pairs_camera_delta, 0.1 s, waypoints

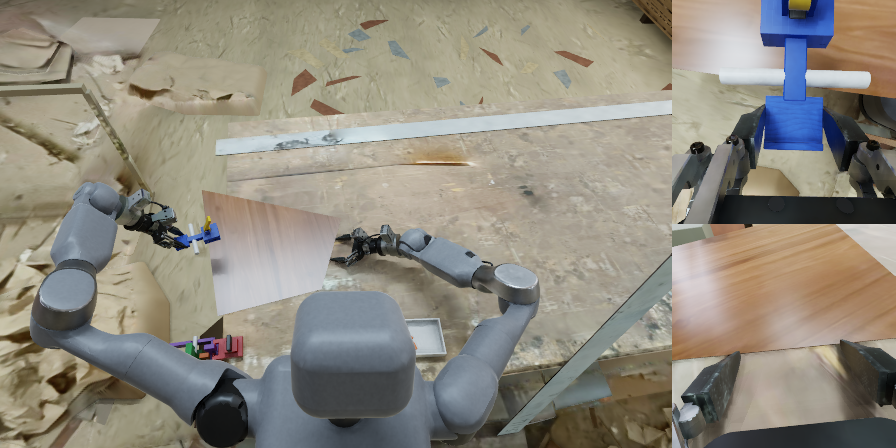R -7 91 1323, -88 10 46, 21 -80 56, 87. L -489 54 1179, 40 37 84, 39 76 -52, 46. Camera 1141, 2 -57 -82

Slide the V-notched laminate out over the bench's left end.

R: position x=-14 y=-13 z=+8 rotation rx=+0.1 ry=+0.3 rz=+0.4 grip=-1 | L: position x=+0 y=+0 z=+0 rotation rx=+0.1 ry=+0.1 rz=+0.6 grip=-46
